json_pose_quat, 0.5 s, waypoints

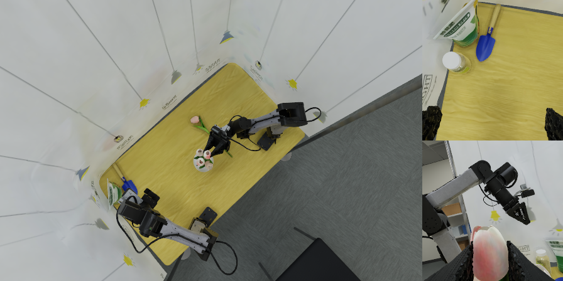R 176 24 351, 4 92 38, 97 6 -24, 30. L 272 359 318, 45 1 -89, 1 -100 -1, 94. Camera 65 137 1533, 11 -14 -98, -78 -62 0
{"right": {"position": [0.176, 0.024, 0.351], "rotation": [0.649, -0.449, -0.326, -0.520], "gripper": 0.030}, "left": {"position": [0.272, 0.359, 0.318], "rotation": [0.004, -0.972, -0.007, -0.234], "gripper": 0.094}}

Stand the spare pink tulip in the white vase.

{"right": {"position": [0.178, 0.021, 0.331], "rotation": [0.631, -0.456, -0.305, -0.548], "gripper": 0.025}, "left": {"position": [0.271, 0.359, 0.319]}}
